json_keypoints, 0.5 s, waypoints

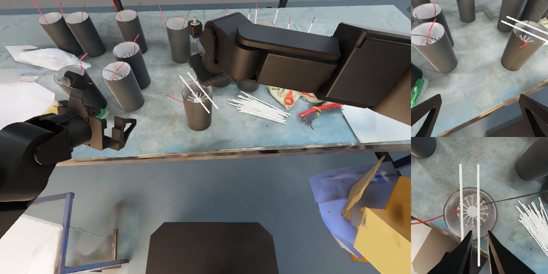R 588 25 197, 30 21 -93, 52 -85 -2, 19. L 472 243 197, 75 -28 -60, -35 -94 1, 99. Base. Camera 217 24 547, 50 1 -87, 0 -100 -1
{"right": {"points": [551.1, -0.1, 308.2, 577.4, 41.4, 197.0, 597.7, 8.2, 196.2]}, "left": {"points": [382.1, 276.7, 268.9, 451.0, 186.7, 197.3, 492.5, 298.6, 196.2]}, "base": [0.0, 0.0, 0.000]}

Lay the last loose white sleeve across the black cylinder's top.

{"right": {"points": [526.2, -81.0, 333.9, 555.8, -39.2, 223.5, 576.6, -73.5, 223.4]}, "left": {"points": [382.1, 277.7, 268.3, 450.6, 186.9, 197.2, 492.6, 299.3, 195.4]}}
